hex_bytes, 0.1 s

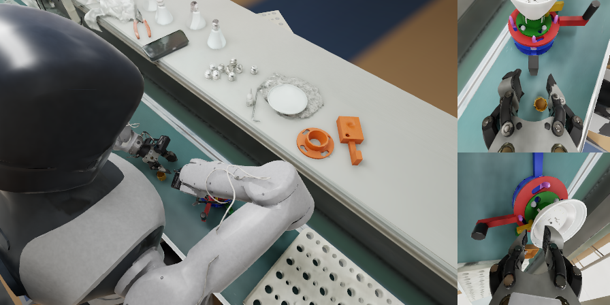R -65 927 414, 10 94 32, 28 -33 90, 31. L -234 958 516, 78 58 -24, -29 0 -96, 47. Camera 1065, 0 85 52, 100 0 0

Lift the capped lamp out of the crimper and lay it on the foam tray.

8057E880B8077E97FAD608038028038008008009AF
